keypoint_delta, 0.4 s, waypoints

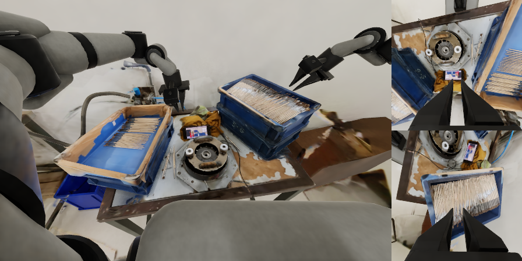R 373 254 483, -38 90 20, -42 -36 83, 19. L -59 314 425, 16 98 -13, -99 16 -5, 16. Base. Camera 607, 0 71 70, 100 0 0

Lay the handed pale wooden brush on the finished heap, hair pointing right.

R500499500500502496496498503 L500500500496500500505499500 B500500500
